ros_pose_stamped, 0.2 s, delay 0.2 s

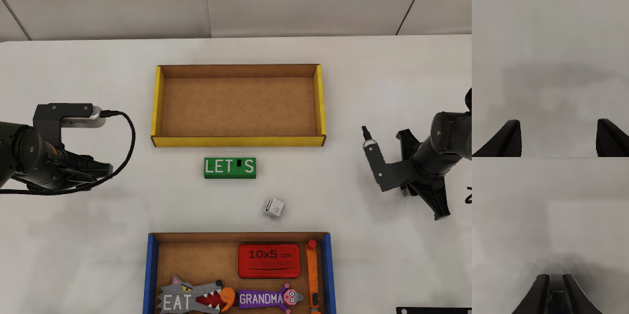R 291 -309 17, -2 0 -100, 96 27 -1, 7. L 270 269 128, 18 0 -98, -1 -100 0, 47. Camera -9 -11 857, 40 2 -92, 0 -100 -2
right_pose: {position: {x: 0.2911, y: -0.3090, z: 0.0171}, orientation: {x: -0.605, y: -0.796, z: 0.004, w: 0.007}}
right_gripper: {position: 0.0075}
left_pose: {position: {x: 0.2699, y: 0.2693, z: 0.1275}, orientation: {x: 0.996, y: -0.004, z: 0.091, w: 0.001}}
left_gripper: {position: 0.0471}

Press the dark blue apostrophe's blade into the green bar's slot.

right_gripper: {position: 0.0304}
left_pose: {position: {x: 0.2699, y: 0.2691, z: 0.1276}, orientation: {x: 0.996, y: -0.003, z: 0.091, w: 0.002}}
left_gripper: {position: 0.0475}
